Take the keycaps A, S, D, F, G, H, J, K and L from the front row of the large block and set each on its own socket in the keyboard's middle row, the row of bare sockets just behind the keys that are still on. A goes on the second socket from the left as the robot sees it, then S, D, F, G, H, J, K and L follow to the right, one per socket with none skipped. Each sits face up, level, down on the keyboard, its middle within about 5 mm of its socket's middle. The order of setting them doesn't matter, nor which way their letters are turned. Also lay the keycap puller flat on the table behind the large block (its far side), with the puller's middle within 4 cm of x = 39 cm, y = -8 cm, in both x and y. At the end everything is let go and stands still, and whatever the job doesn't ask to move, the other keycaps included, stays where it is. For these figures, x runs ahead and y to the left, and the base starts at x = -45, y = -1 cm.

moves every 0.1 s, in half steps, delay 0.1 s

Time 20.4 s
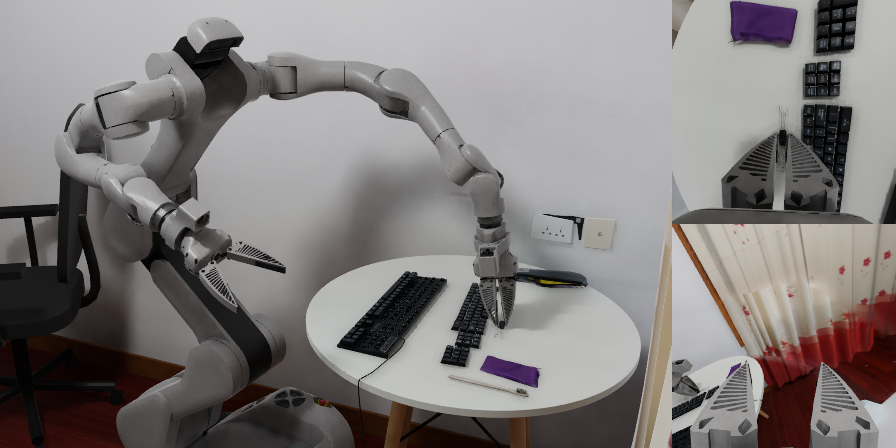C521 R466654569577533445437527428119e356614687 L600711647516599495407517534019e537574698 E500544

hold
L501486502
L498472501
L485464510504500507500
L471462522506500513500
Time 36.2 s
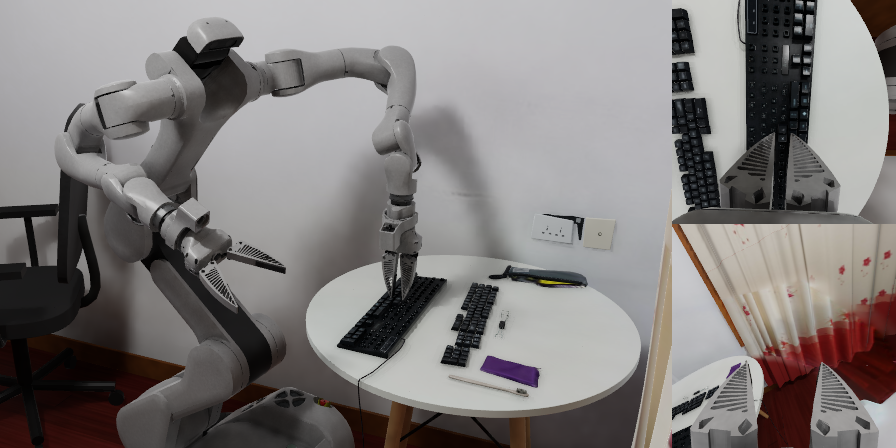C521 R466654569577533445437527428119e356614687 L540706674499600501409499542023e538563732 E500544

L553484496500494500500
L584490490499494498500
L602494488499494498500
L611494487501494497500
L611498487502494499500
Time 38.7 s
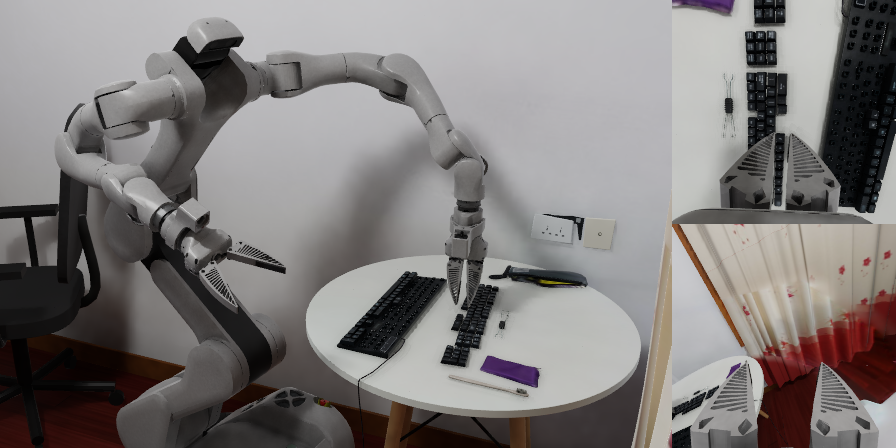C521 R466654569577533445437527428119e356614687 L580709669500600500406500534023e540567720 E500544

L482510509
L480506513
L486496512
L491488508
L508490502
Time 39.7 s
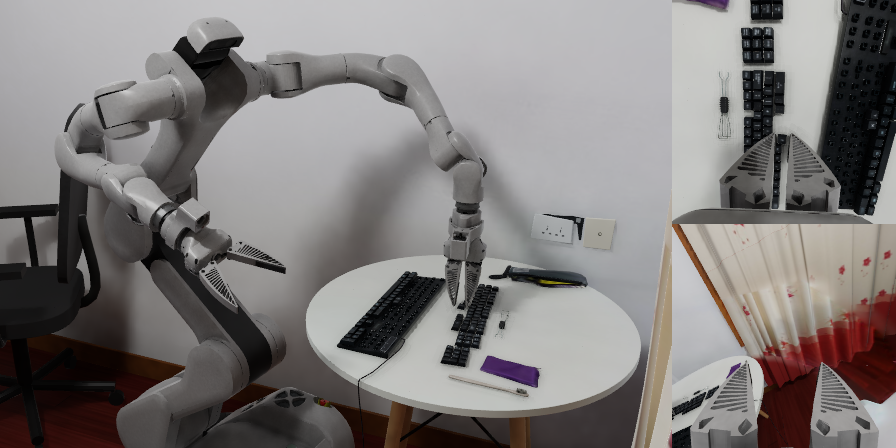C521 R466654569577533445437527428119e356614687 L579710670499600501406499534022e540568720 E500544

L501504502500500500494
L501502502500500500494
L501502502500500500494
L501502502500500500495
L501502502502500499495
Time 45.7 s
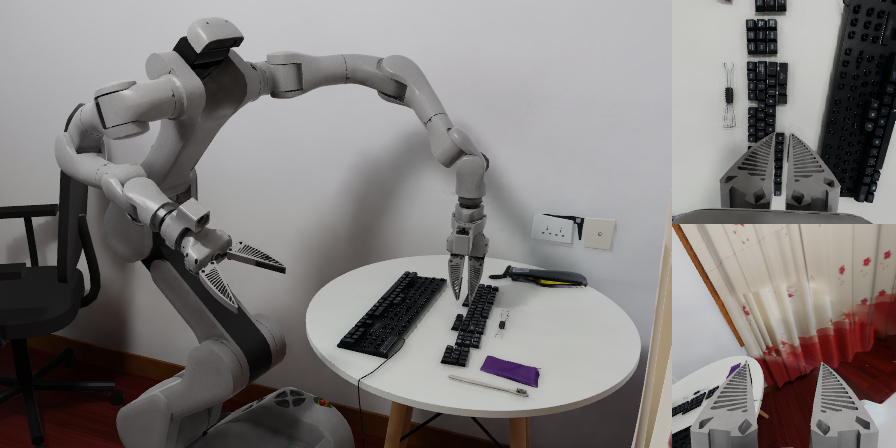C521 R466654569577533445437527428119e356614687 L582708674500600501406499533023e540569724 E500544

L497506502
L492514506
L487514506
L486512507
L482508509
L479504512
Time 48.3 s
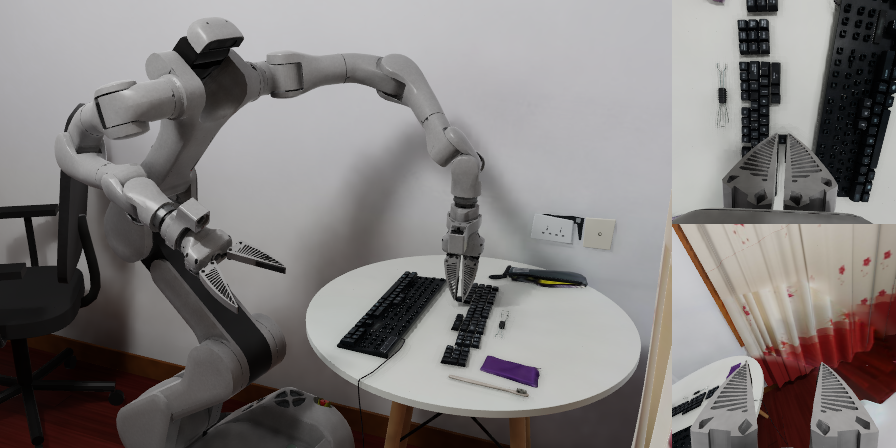C521 R466654569577533445437527428119e356614687 L578707675499600501406499535013e539568728 E500544

L417452519500508500500
L402466522499506498500
L399478521499506498500
L391494524500506500500
L391502524500506500500e485522550
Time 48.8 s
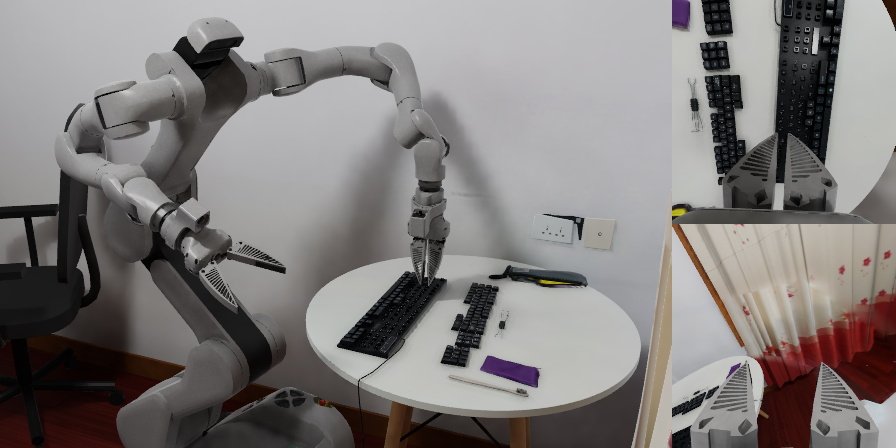C521 R466654569577533445437527428119e356614687 L555699680500600501409500541013e536563741 E500544

L433518515e494526528
L473538513
L495530503
L496520498
L495510496
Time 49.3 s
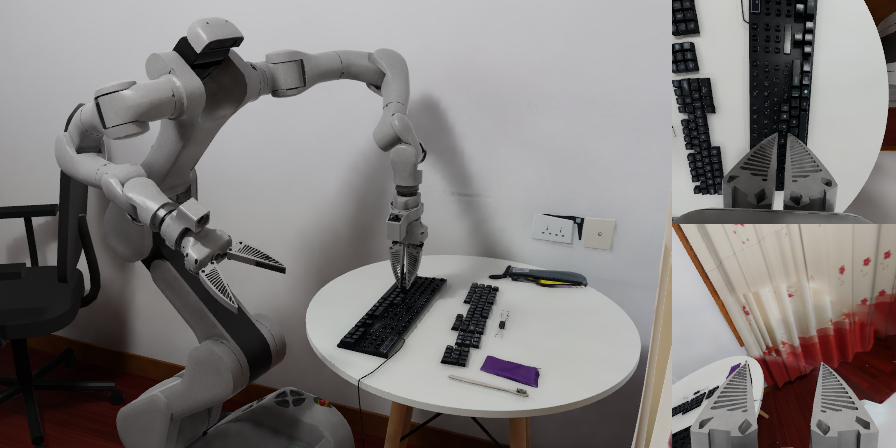C521 R466654569577533445437527428119e356614687 L545703683501600502409500542013e535567745 E500544

L495504496
L497502495
L497502495
L497502495
L498500497
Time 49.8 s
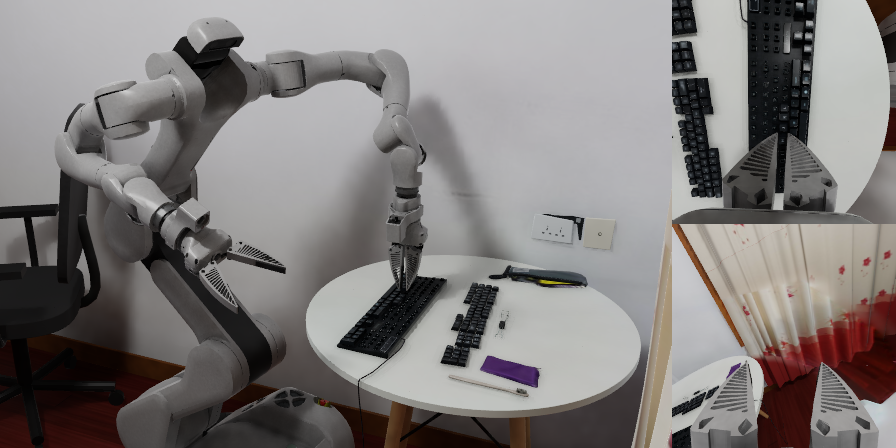C521 R466654569577533445437527428119e356614687 L544704683500600502409500542013e535567745 E500544

hold
hold
L500506500
L501510502
L502512503
L501512502
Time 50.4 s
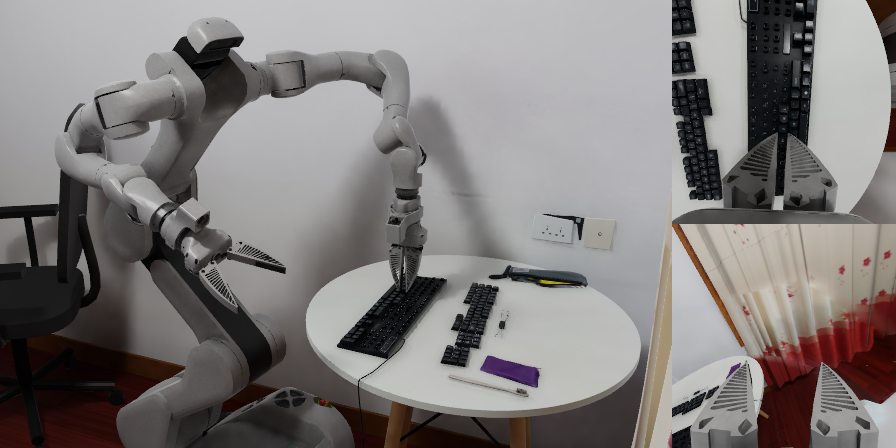C521 R466654569577533445437527428119e356614687 L544705683500600501409499542013e535568745 E500544

L501508502500500500514
L499506503500500500511
L501502502500500500506
hold
L504492502
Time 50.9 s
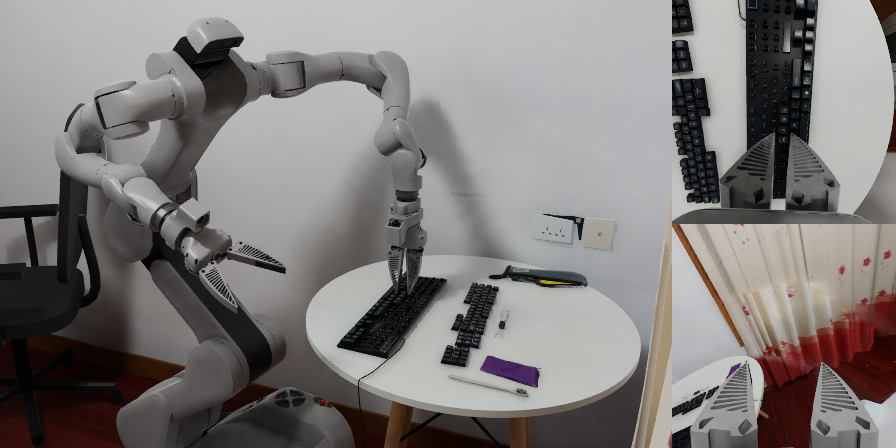C521 R466654569577533445437527428119e356614687 L544706683500600501409499543023e535568744 E500544

L506484501e501480497
L531482496499498498500e502476492
L558478486499496498500
L584484485499494498500
L602490483499494498500
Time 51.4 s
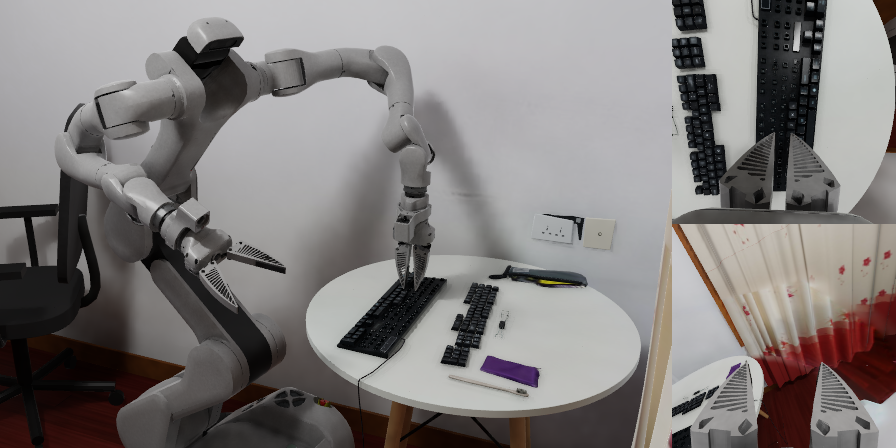C521 R466654569577533445437527428119e356614687 L551704682499600501408498540023e536565742 E500544

L610492485501494497500
L610496485501494497500
L608504486502494499500e513520455
L611508487502494499500e514530448
L558530500
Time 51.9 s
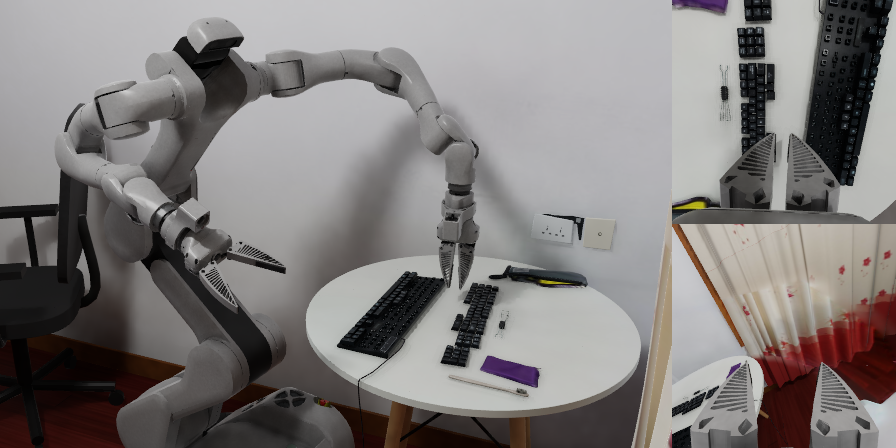C521 R466654569577533445437527428119e356614687 L579701678500600500406500534023e538565733 E500544

L516538502
L498530501
L498518501
L499508498
L499504498
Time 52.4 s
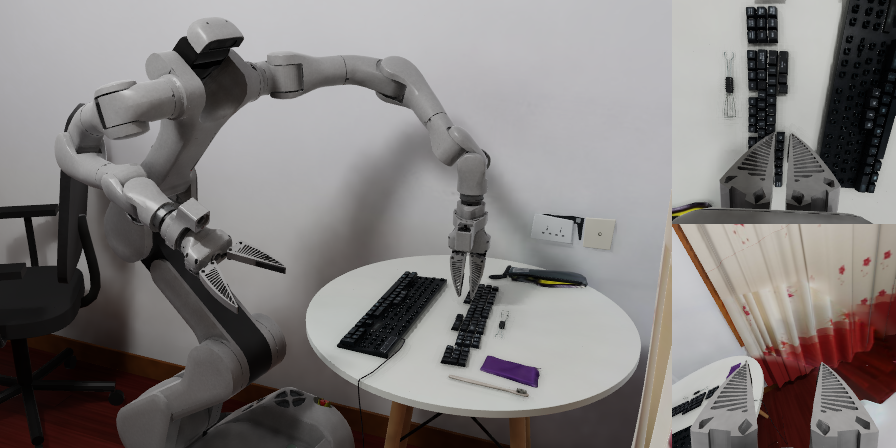C521 R466654569577533445437527428119e356614687 L583707678500600501406499534023e540570728 E500544

hold
hold
L496506501
L492512503
L487514506
L486512507
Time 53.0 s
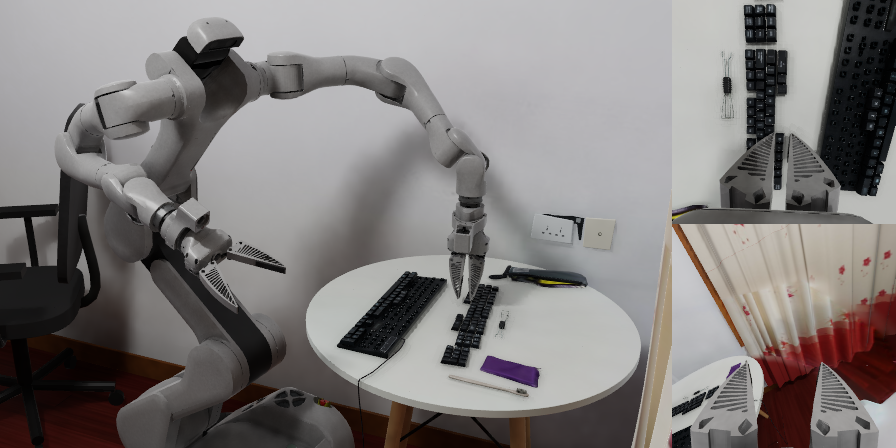C521 R466654569577533445437527428119e356614687 L583709678500600501406500534023e540570729 E500544

L484508508
L483506511
L488496510
L491486508
L508490502
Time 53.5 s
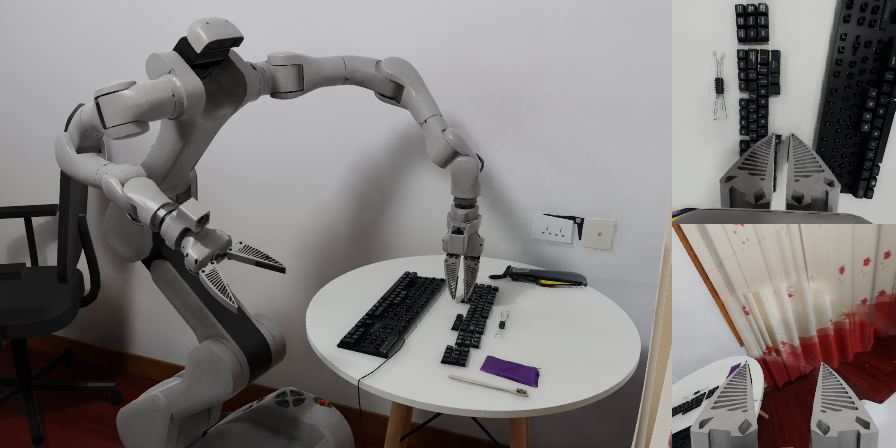C521 R466654569577533445437527428119e356614687 L580709679500600501406500534023e539571730 E500544

L524496496
L517508496
L503520498
L500516500500500500495
L500508500500500500495
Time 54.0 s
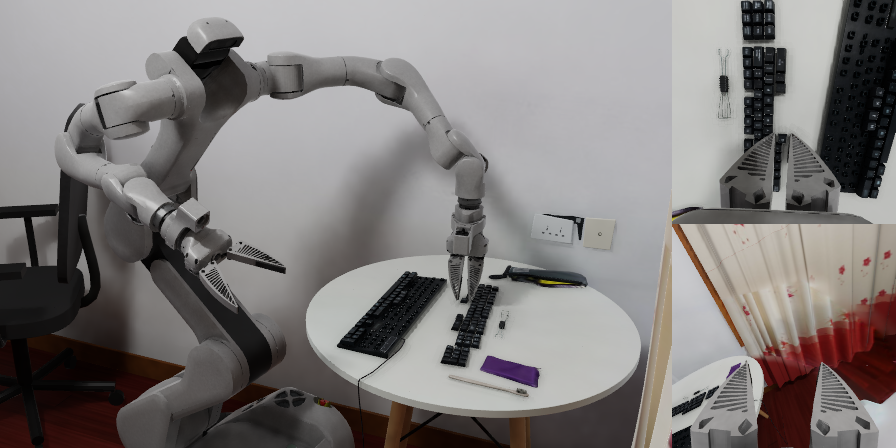C521 R466654569577533445437527428119e356614687 L582710679500600501406500534022e540571729 E500544

L500502500500500500494
L500500500500500500494
L500500500500500500494
L500500500500500500495
L500500500500500500495
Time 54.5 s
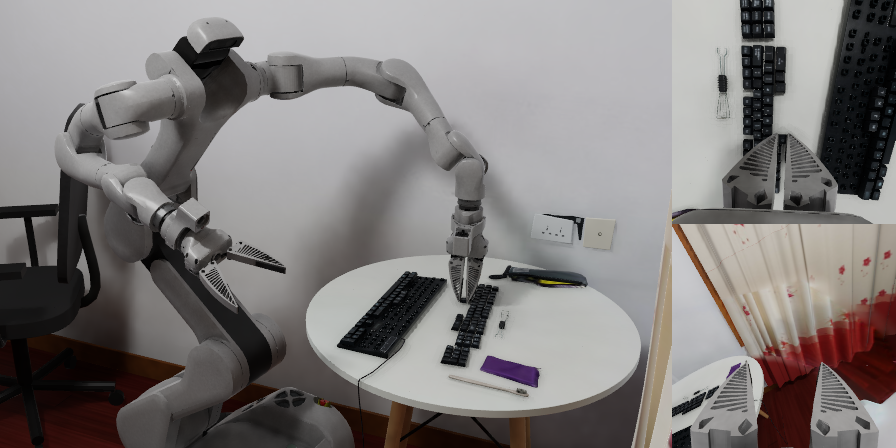C521 R466654569577533445437527428119e356614687 L582711679500600501406500533013e540571729 E500544

L498492501
L496484501500500500507
L486468507500502500500
L474458512500506500500
L447452518502506499500
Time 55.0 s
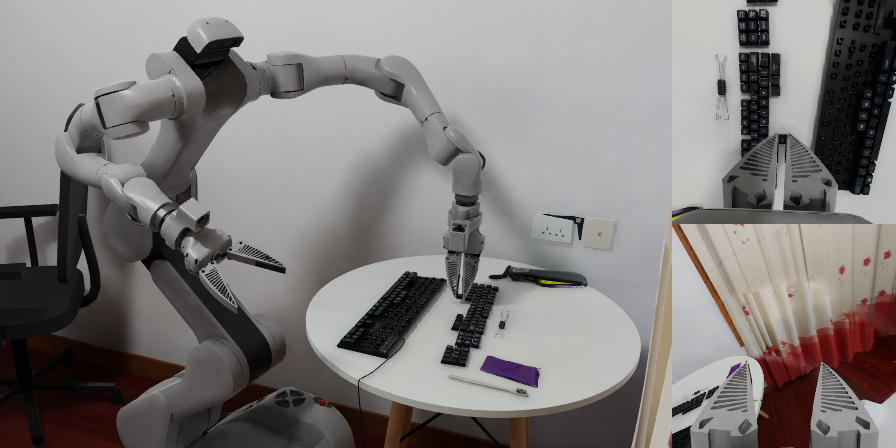C521 R466654569577533445437527428119e356614687 L579707679499600500406499535013e539569732 E500544

L422452523502506499500
L409466526499506498500
L407478526499506498500e474502570
L402492529501506497500
L392508536502504499500
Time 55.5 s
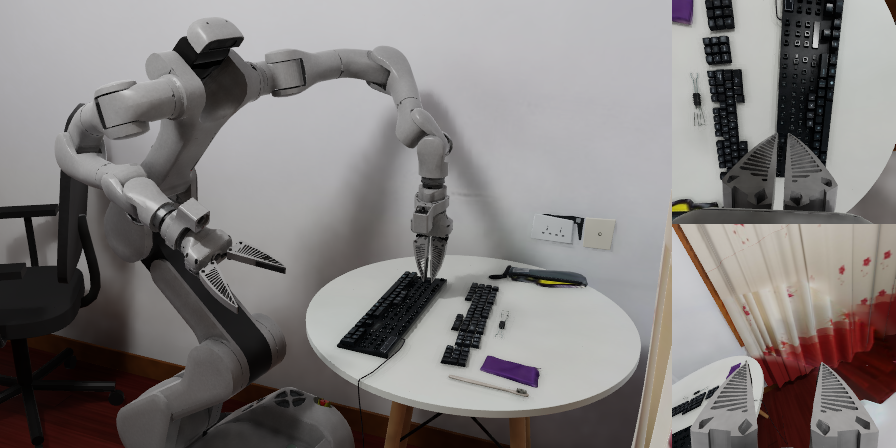C521 R466654569577533445437527428119e356614687 L557699684500600500409500541013e534565746 E500544

L436522523
L481532510
L497528507
L498518504
L498508501
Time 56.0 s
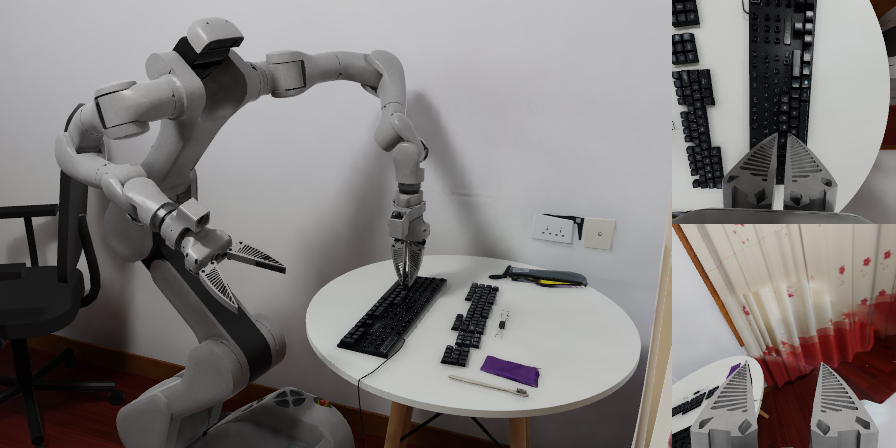C521 R466654569577533445437527428119e356614687 L546703687501600501409500542013e533568751 E500544

hold
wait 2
L502508499
L501512497
L499512498
L500510500
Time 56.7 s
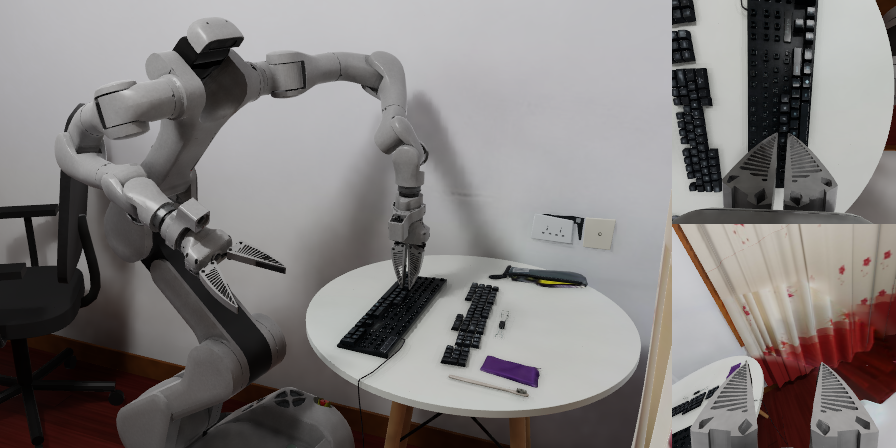C521 R466654569577533445437527428119e356614687 L546705687500600501409500542013e533569750 E500544

L500508500501500502514
L500504500501500502511
L498500501500500500506
hold
L500492500e501484497
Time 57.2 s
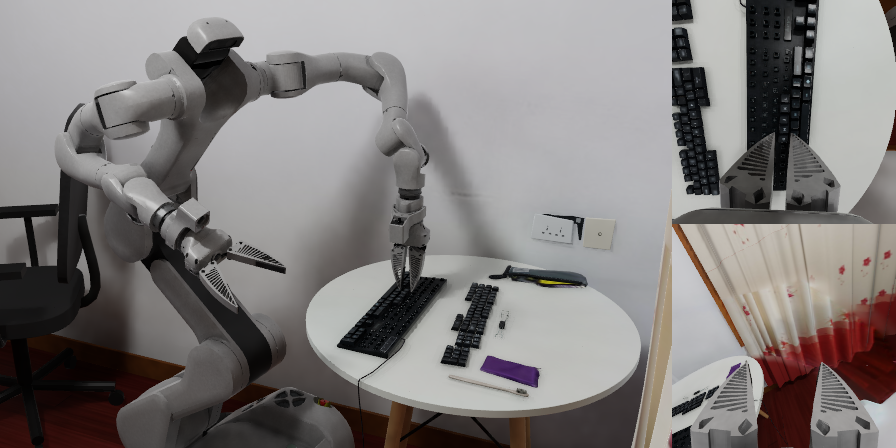C521 R466654569577533445437527428119e356614687 L546706687500600501409500542023e534569749 E500544

L504484499e499478496
L539474486499498498500
L554480488499496498500
L579488489499494498500
L598490488499494498500
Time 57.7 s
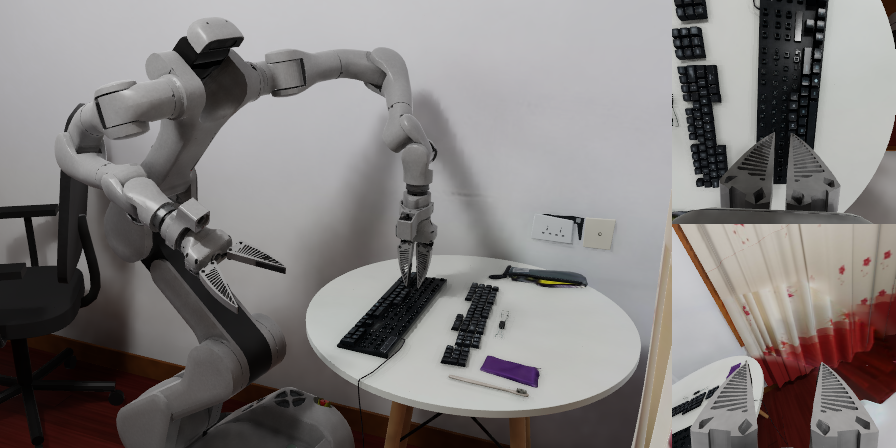C521 R466654569577533445437527428119e356614687 L553704686499600501408499540023e534566747 E500544

L608492486499494498500
L608496486499494498500
L609504488502494499500
L610508489502494499500
L565522493e512528461
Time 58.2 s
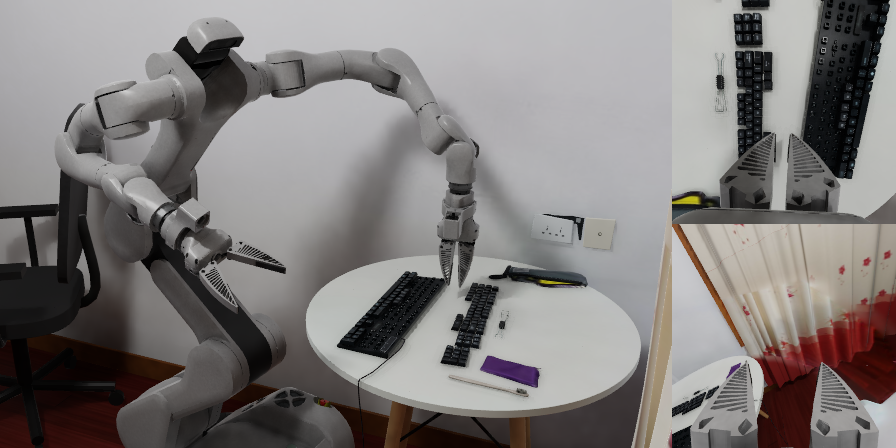C521 R466654569577533445437527428119e356614687 L580702683500600500406499534023e537566737 E500544

L517534501e506532484
L492536510
L499522506
L503508501
L503502501
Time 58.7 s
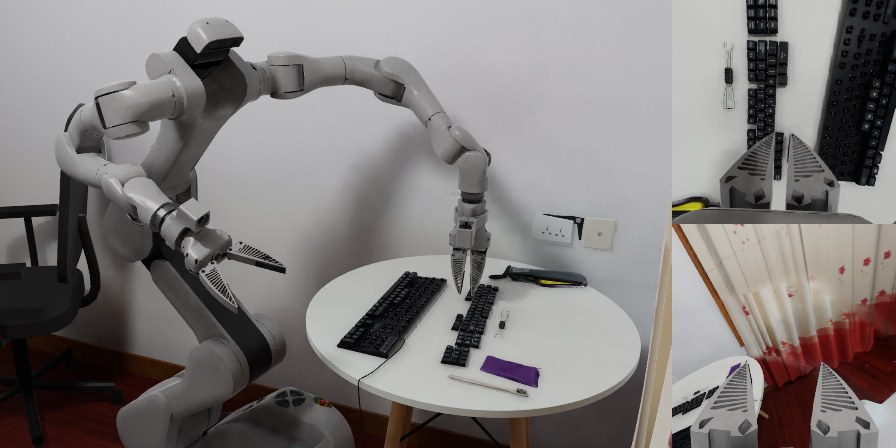C521 R466654569577533445437527428119e356614687 L584708682499600501406499533023e539570732 E500544

hold
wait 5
L498508501
L495514503
L489514505
L483512504
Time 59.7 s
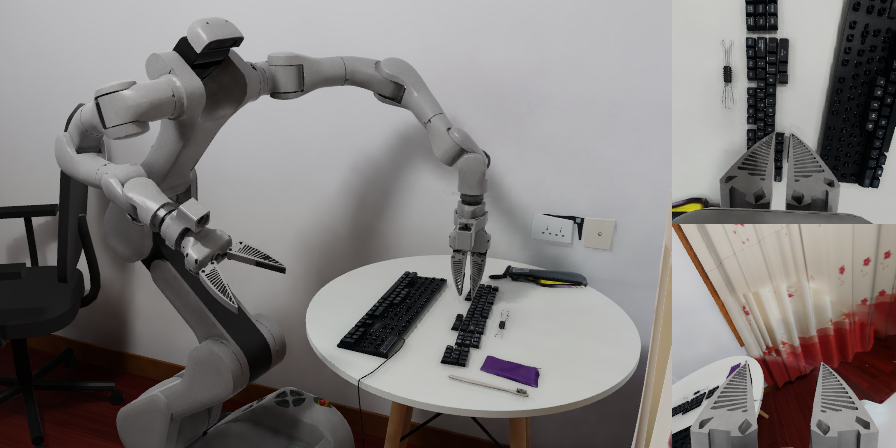C521 R466654569577533445437527428119e356614687 L584709683500600501406500533023e539571732 E500544

L480508506
L479504512
L485496510
L493488507
L507490500
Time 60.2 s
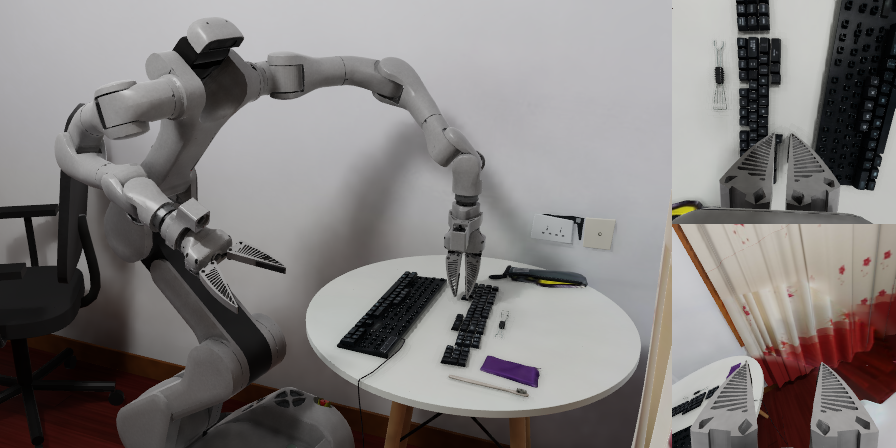C521 R466654569577533445437527428119e356614687 L581709683500600500406500534023e539571734 E500544

L521496496
L516508495
L501520497
L496516501501502502495
L494508499501500502495
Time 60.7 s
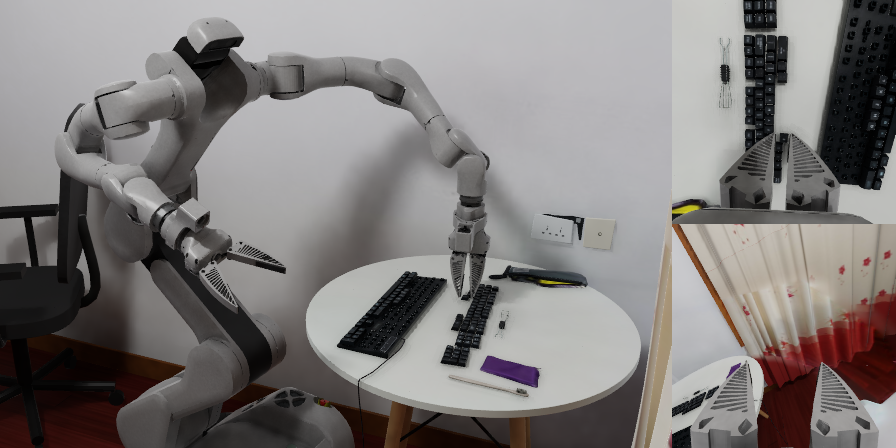C521 R466654569577533445437527428119e356614687 L584710683500600501406500534022e539572732 E500544

L497504499501500502494
L498502501500500500494
L497502502500500500494
L496502501500500500495
L498500501500500500495
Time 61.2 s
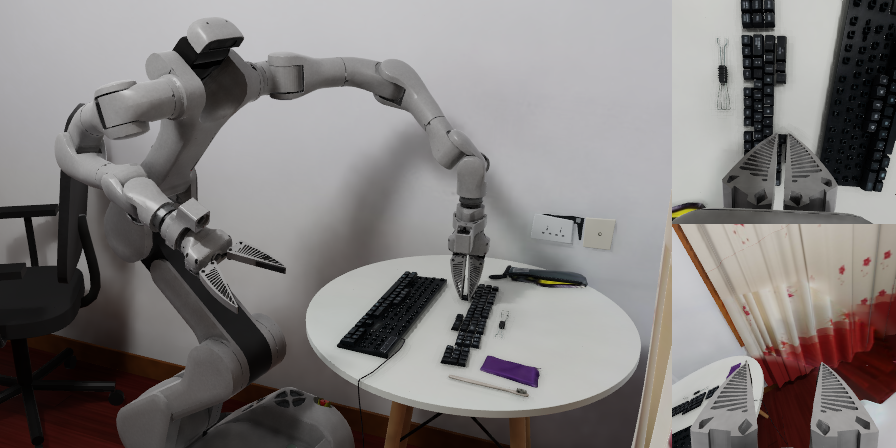C521 R466654569577533445437527428119e356614687 L584711683500600501406500534013e539572732 E500544

hold
L497492502501498502507
L497484502
L485468503500502500500
L473456506500506500500
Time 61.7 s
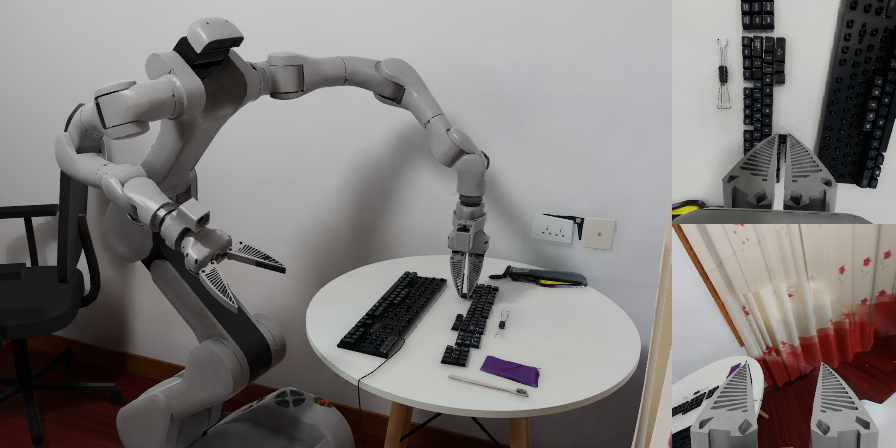C521 R466654569577533445437527428119e356614687 L583709683499600501406499534013e539571733 E500544

L447452514499506498500
L421452519499506498500
L407466523499506498500
L406478521499506498500
L400492523497506499500
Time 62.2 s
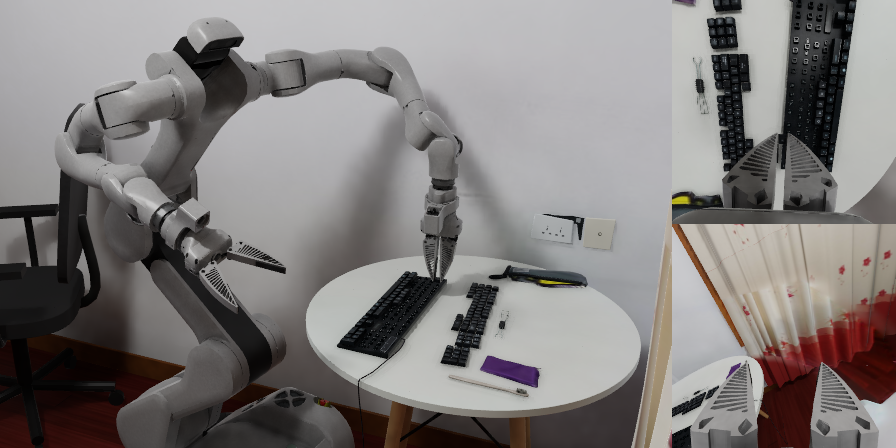C521 R466654569577533445437527428119e356614687 L564700688499600502408499540013e534566747 E500544

L398500524497506499500e470518560
L441514515
L478530507
L498526501
L497518499
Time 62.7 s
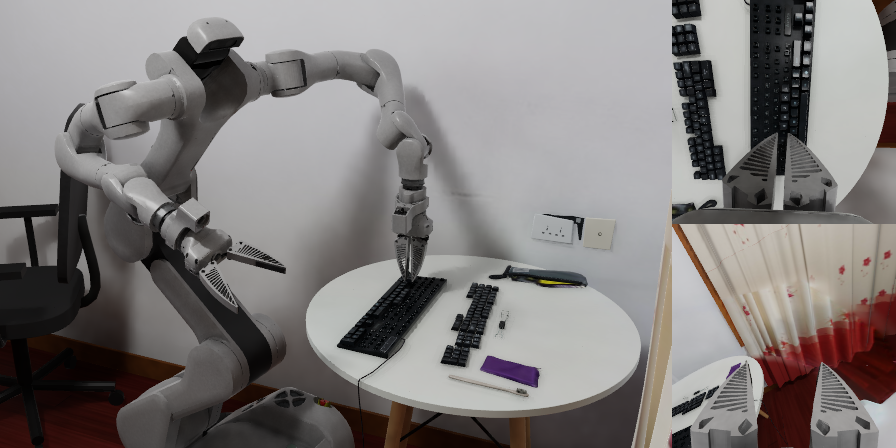C521 R466654569577533445437527428119e356614687 L549703692500600501409500542013e530568756 E500544

L498510497
L498504497
L499500496
L499500496
L499500496
L498500497
hold
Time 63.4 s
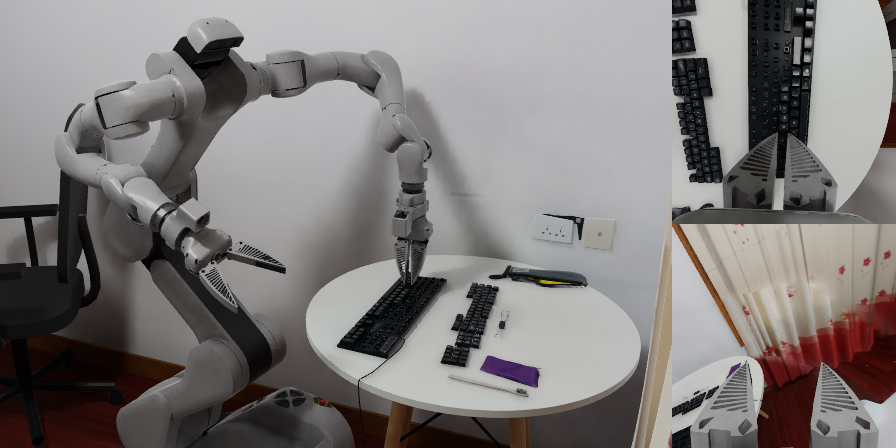C521 R466654569577533445437527428119e356614687 L548704692500600501409499542013e531569755 E500544

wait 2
L499506498
L499512498
L502512499
L502510499
L500506500502500499514
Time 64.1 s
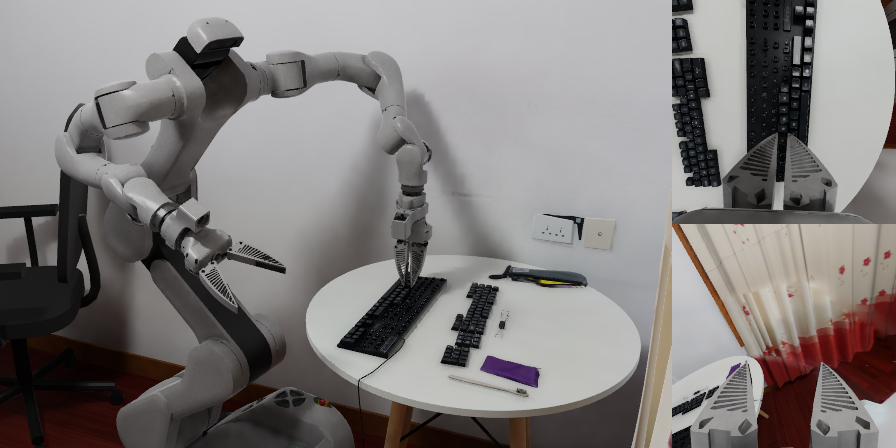C521 R466654569577533445437527428119e356614687 L548706691500600501409499542013e531570754 E500544

L500504500502500499511
L501502502500500500506
L501500502
L504492502e501484494
L507482500e501480494
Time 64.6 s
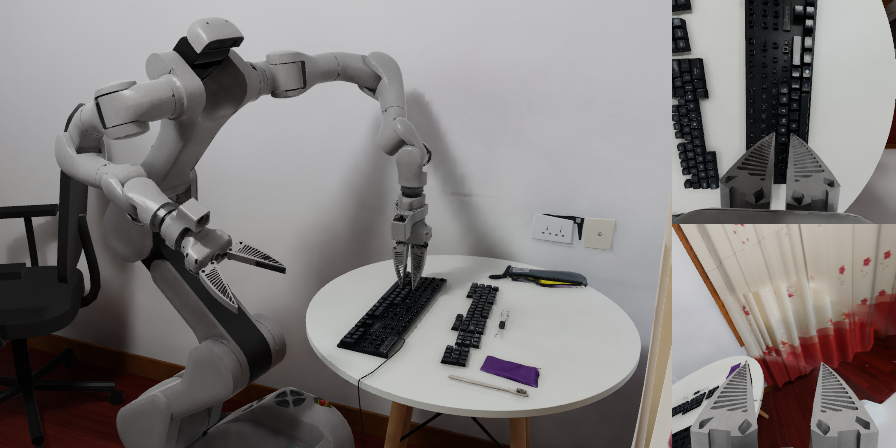C521 R466654569577533445437527428119e356614687 L547707692499600501410499543023e531570753 E500544

L541472485498498497500
L554482488499494498500
L579488489500494500500
L595492488500494500500
L603494485501494497500
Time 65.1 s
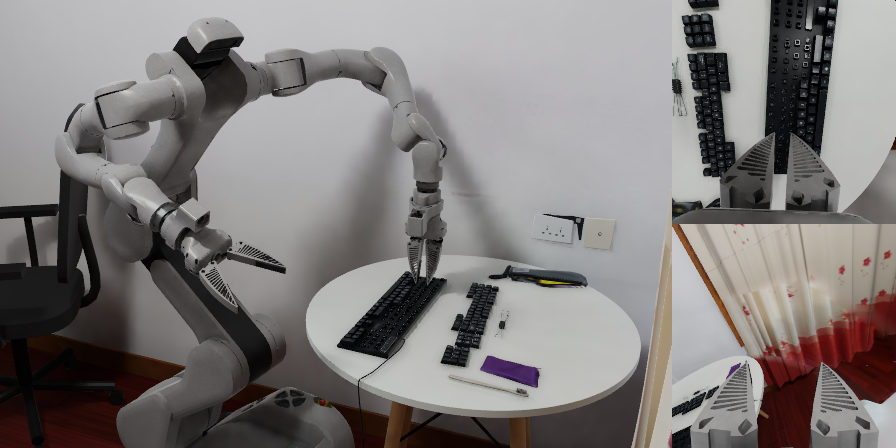C521 R466654569577533445437527428119e356614687 L560703690499600501408499539023e533566749 E500544

L598500488500494500500
L600506489501494502500
L607508487501494502500
L561522491
L516534499e506528484
